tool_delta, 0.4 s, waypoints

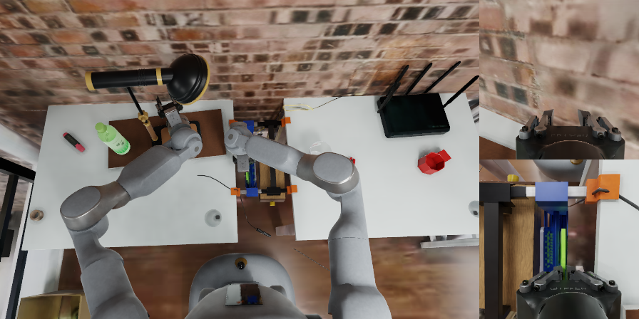R 28 1191 360, 9 100 0, -100 9 -5, 7. L -296 1005 591, -41 38 83, 90 -1 45, 41. Camera 1148, 0 95 31, 100 0 0

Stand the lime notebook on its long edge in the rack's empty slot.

R502500502500500500515 L500500500500500500501
